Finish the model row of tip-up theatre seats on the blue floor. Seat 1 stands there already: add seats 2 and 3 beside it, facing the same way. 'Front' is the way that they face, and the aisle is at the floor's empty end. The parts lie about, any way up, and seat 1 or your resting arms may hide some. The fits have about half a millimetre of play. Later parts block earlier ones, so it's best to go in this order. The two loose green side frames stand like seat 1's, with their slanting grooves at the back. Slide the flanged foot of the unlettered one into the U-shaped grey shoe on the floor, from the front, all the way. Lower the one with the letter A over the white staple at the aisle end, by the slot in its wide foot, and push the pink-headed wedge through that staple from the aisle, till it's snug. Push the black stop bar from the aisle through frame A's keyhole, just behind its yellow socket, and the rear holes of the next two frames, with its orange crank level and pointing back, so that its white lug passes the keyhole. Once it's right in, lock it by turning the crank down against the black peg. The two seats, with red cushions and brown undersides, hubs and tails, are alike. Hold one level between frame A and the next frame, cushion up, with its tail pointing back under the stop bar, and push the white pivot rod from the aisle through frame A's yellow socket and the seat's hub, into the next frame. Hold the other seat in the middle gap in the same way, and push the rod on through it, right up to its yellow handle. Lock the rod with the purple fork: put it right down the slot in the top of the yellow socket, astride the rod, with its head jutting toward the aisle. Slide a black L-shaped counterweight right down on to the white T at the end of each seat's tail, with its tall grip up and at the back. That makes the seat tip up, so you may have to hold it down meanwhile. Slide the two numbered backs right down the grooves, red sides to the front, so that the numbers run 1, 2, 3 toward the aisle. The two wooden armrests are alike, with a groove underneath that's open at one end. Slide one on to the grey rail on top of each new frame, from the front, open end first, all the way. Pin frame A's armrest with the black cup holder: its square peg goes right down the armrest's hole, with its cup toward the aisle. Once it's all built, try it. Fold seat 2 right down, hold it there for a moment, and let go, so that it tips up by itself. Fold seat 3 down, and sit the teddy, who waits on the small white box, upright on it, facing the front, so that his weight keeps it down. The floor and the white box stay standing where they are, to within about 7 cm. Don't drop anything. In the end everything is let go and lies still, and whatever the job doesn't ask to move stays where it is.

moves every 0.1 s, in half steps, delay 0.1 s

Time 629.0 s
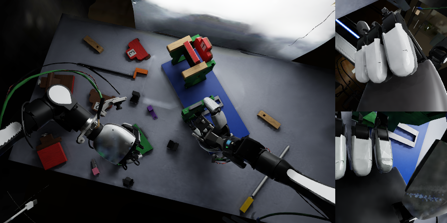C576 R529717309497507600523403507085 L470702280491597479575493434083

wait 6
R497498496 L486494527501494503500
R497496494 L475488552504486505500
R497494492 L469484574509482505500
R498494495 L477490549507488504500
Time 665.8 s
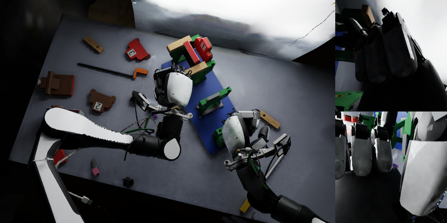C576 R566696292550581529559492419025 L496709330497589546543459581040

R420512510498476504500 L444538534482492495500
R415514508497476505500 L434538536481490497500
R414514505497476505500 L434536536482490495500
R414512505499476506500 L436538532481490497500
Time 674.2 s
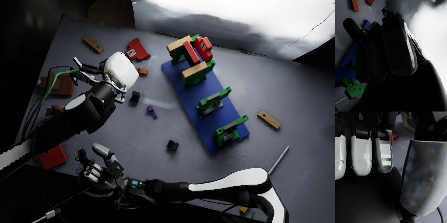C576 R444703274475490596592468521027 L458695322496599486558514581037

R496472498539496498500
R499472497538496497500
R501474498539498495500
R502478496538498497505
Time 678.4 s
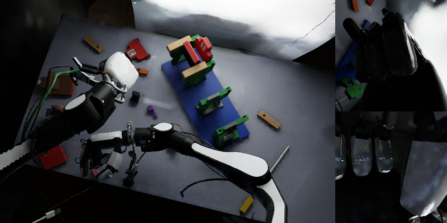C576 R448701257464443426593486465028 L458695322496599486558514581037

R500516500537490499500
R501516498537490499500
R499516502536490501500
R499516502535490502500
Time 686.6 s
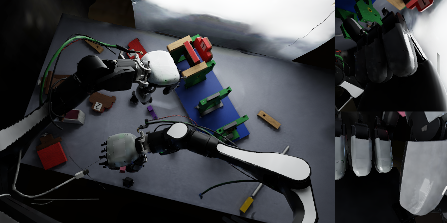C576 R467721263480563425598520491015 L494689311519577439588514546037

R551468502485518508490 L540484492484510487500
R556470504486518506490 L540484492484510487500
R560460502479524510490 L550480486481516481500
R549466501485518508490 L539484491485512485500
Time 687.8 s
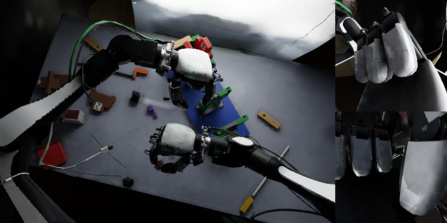C576 R497705264437526426578521441015 L519678301519544412598494518036

R561464509477530510490 L500502504
R556468513477530510490
R553470519476530512490
R549472523476528512490
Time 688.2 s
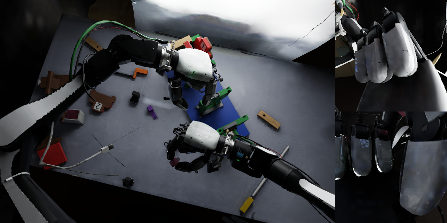C576 R508700266422509438562513423015 L519678302519544412598494518036

R547476531477528513490
R543478538477528515490
R541480542477528515490
R539482552478530516490
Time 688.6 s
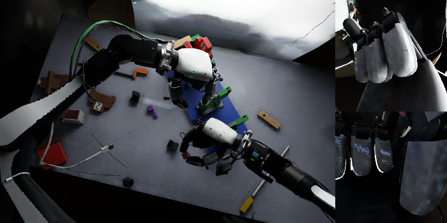C576 R516697271412490454546502411015 L519678302519544412598494518036

R537482555480528517490
R528478564482528518490
R520476566485526517490
R509480548491516513490
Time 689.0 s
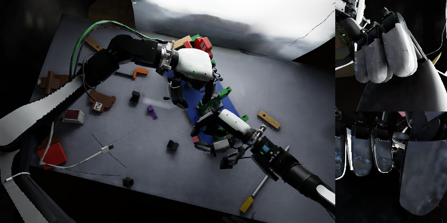C576 R522694282406475475528492404015 L519678302519544412598494518036

R499478538494510511490
R495476536494510511490
R494474533496508512490
R495478527497506510490
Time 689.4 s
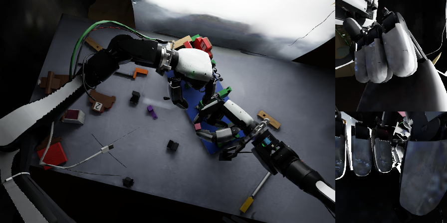C576 R523691289406468484521488403015 L519678302519544412598494518036

R495482522498506508490
R496482521499504506490
R495482518499504506490
R495482518499504506490
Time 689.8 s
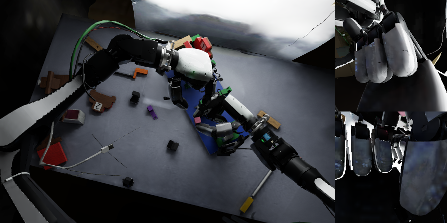C576 R523689293407465488518487403015 L519678302519544412598494518036

R495484518499504506490
R496484516499504506490
R496486512
R497488505
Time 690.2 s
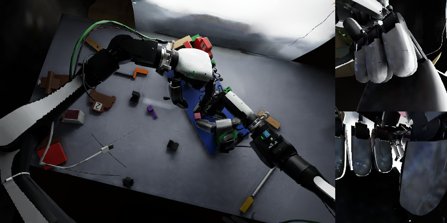C576 R523688295408463491516485402015 L519678302519544412598494518036

R495490504
R498490504
R496488503
R498490504
R498492504
R499496502
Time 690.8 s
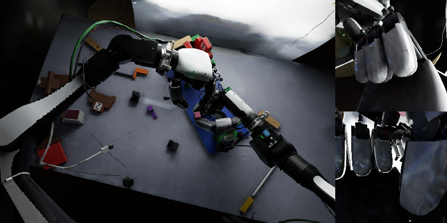C576 R523688296408462491516485402015 L519678302519544412598494518036

R497496501
hold
hold
hold
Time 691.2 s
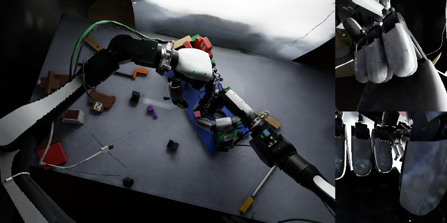C576 R523687296408462491515486402015 L519678302519544412598494518036

hold
L506512489505504507500
L509522482511506513500
L511516479509508509500
L512512477503506504500
L507514483
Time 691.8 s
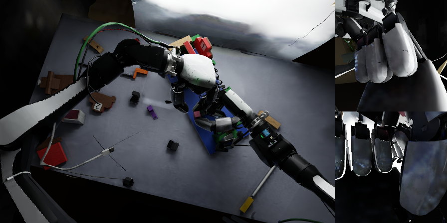C576 R523687296408462491515486402015 L520682300514549414599499515036

L503516486
L501512489501500503500
L500508491
L501508489
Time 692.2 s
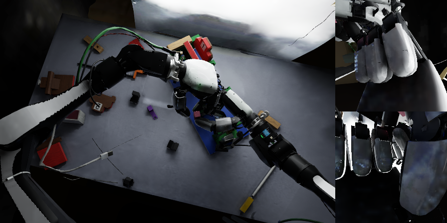C576 R523687296408462491515486402015 L521684297513550414599500515036

L501512489
L501514489
L499508493
L500502496500502500465
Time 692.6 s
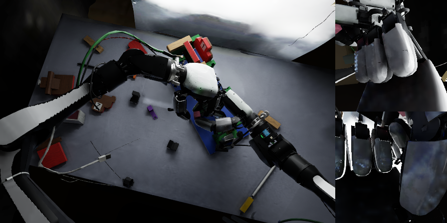C576 R523687296408462491515486402015 L521686296513550414599500515036

L501500498500500500465
L501500498500500500479
L500498500500500500489
L498498499500500500489
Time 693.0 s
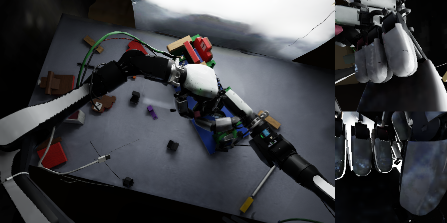C576 R523687296408461491516486402015 L521686296513550414599500515015

L500500500500500500489
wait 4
R501500498500500500519
R501500498500500500519
R502500501500500500516
R502500501500500500509
R500500500500500500507
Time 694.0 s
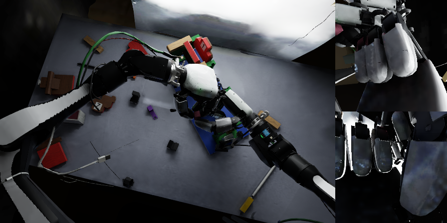C576 R523687296408461491516486402023 L521686296513550414599500515015

R500500500500500500505
R500500500500500500505
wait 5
R507502499
R512502499
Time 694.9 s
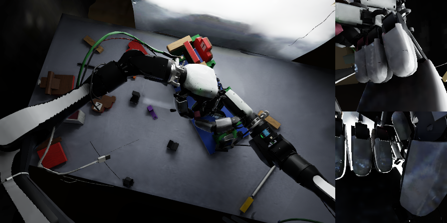C576 R523687296408461491516486402025 L521686296513550414599500515015

R532506503
R554510510
R573516515505504491500
R583516518510508485500
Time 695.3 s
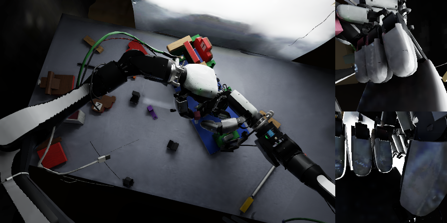C576 R528688296409461489517486403025 L521686296513550414599500515015

R564510515508508488500
R564508511510508485500
R569512506513506480500
R571512505514506478500
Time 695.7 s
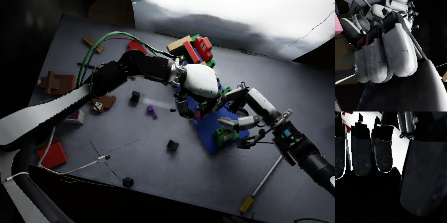C576 R540691298405470491513491401025 L521686296513550414599500515014

R578512506512508477500 L498506495510500507490
R580514503510508476500 L497512492518500514490
R579516500510508476500 L500508487520502513490
R579516496510508476500 L501508485521502511490
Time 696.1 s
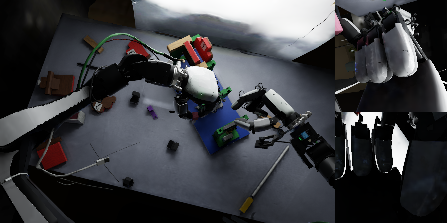C576 R554694298401486493508497400025 L520689295509557418599506516014

R580518494510508476500 L501510485523502512490
R578518493509508478500 L499512484522500514490
R578518493508506475500 L502512483523502512490
R576520492508506472500 L500514482525504513490
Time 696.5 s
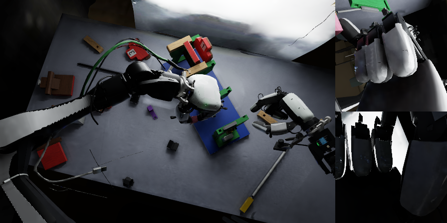C576 R568698297400502497503503400025 L519692294503569428597514518014

R572518492508506475500 L500514482523502512490
R572516492506504476500 L501516480523504512490
R574516491507504474500 L501520480525504513490
R571514494507504474500 L501520480523504512490
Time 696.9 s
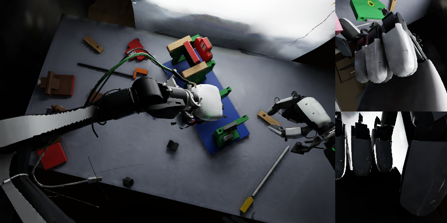C576 R581702295402520500501507400025 L518695292496581441595520522014

R570514491507504474500 L502524479524504510490
R572514492508504472500 L502528479526504511490
R565514491504504475500 L502526479521506511490
R565512491504504475500 L504528475521506511490
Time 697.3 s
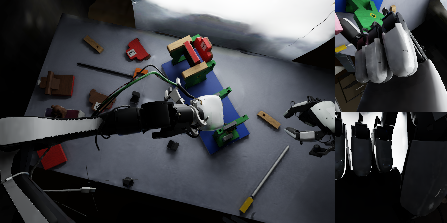C576 R595706294407537504500511401025 L518700290490589456594523526014

R570514491505502473500 L502532479526504511490
R563512492503502477500 L502530479524506510490
R563512492504502475500 L505532473525506508490
R568514490504502471500 L506534476528504508490
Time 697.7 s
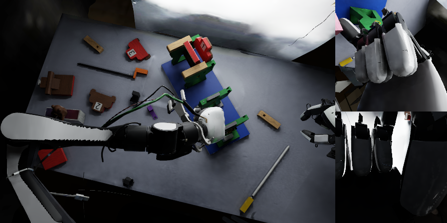C576 R608708292415552508500515401025 L519705288485595472592524530014

R556514491501502476500 L504532475523506507490
R527508496501500489500 L509538469526504507490
R505504498 L513544471534502504490
L517552459537504503490
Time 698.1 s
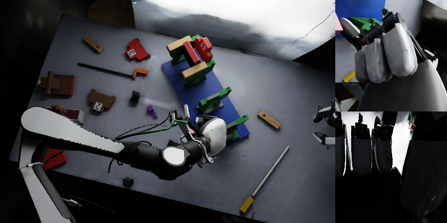C576 R616709291423563510501516401025 L520711287482598493591519536014

L520554456535504502490
L532554456535502502490
L543556457536500501490
L556550457533498501490
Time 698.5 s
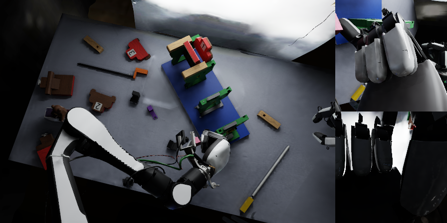C576 R616710291423563510501516401025 L525720281482596520592509539014

L563546456528496503490
L560536463523496503490
L565530471521496504490
L568528477520496506490
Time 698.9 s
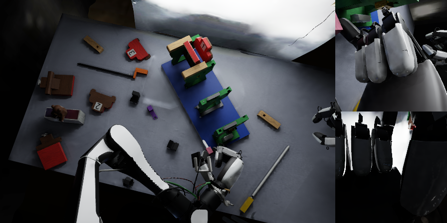C576 R616710291423563509501516401025 L536727274480590538591503541014

L572528479521496504490
L549520483512498502490
L544520489510498503490
L546518499510498503490
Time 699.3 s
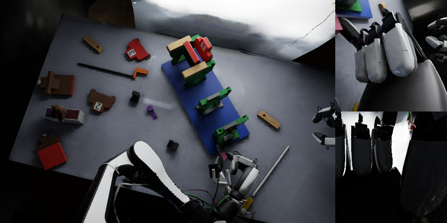C576 R616710291423563509501516401025 L548731271478585547590500543014

L547516500510498503490
L542514497508500502490
L537508499508500502490
L529506501506500501490
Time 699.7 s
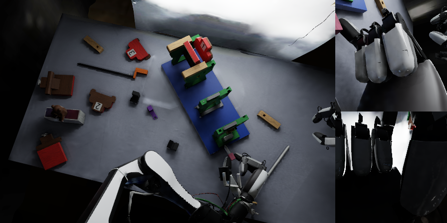C576 R616710291423563509501516401026 L555735270475582552590499544014

L518502500
L511502506
L510504512504500500490
L511502514
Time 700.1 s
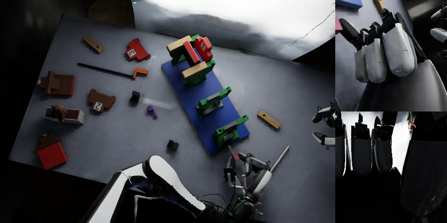C576 R616710291423563509501516401026 L558736271475580554590498544014

L509504514
L510504512502500501490
L508502511
L504500505
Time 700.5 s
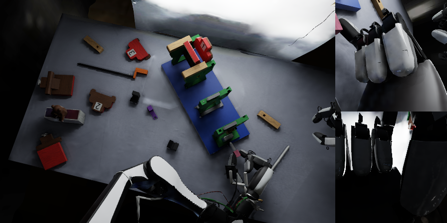C576 R616710291423563509501516401026 L560737273475579555590498544014

hold
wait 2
L500502504503498499490
L495506509
L495506506
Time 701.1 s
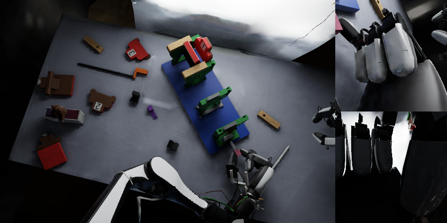C576 R616710291423563509501516401026 L560737274475579556590497544014

L495504502
L497504501
L497502501
L497502501
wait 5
L496502503502498501490
L493504505
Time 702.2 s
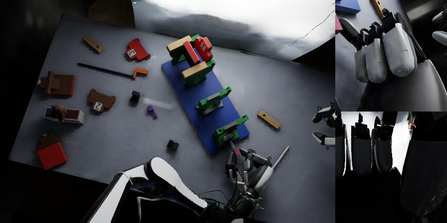C576 R616710291423563509501516401026 L560737274475578557589497545014

L494504503
hold
hold
hold
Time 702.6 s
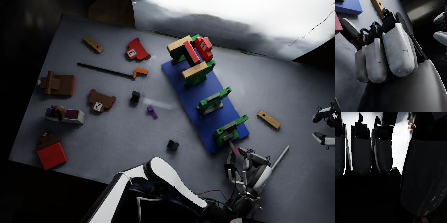C576 R616710291423563509501516401026 L559738275474578557589497545014

L496498507
L496498512
L494498515
L495498513
L498498508
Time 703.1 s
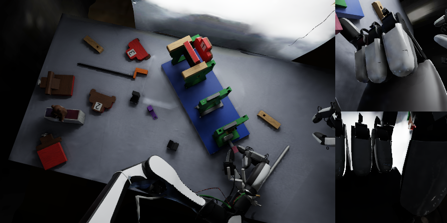C576 R616710291423563509501516401026 L558738277474578557589497545014

L498498504
hold
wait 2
L497500505
L494500511
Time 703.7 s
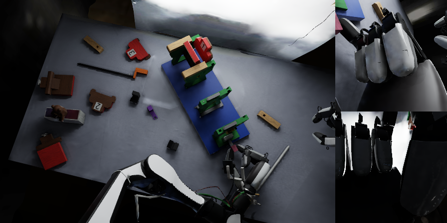C576 R616710291423563509501516401026 L558738278474578557589497545014

L493500514502500501490
L492500516
L492500516504498502490
L491500513
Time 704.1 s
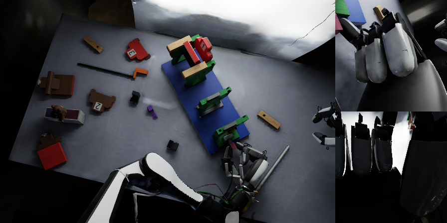C576 R616710291423563509501516401026 L557738280474578557589497545014

L495500509
L496500507
L497500505
L497500505
L497500505
L498500504
L498500504
L498500504
L498500504
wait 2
L499500502503500499517
L497500501501500498517
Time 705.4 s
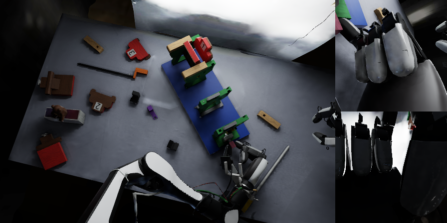C576 R616710291423563509501516401026 L556738281474577558589497545014

L497498501500500500512
L503500495500502500508
L508500488498504499506
L507502490498502499506
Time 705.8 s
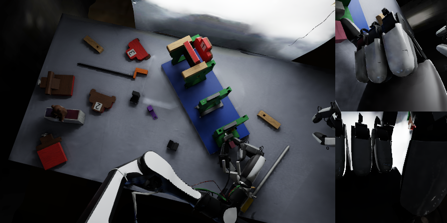C576 R616710291423563509501516401026 L555738283472576559588496547021

L505500494498502499505
L502500496500502500505
L508500484
L515500472
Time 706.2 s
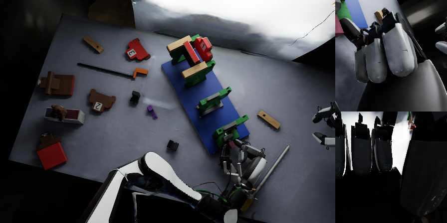C576 R616710291423563509501516401026 L556737281473576559589496546022

L518502464
L516502470
L506502485500500500476
L500502496500498500476
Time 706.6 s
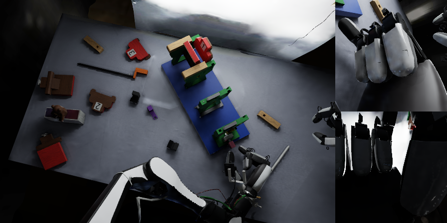C576 R616710291423563509501516401026 L559738275474577559590496544019

L496502503500498500487
L496500503
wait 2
L495500509
L493500514
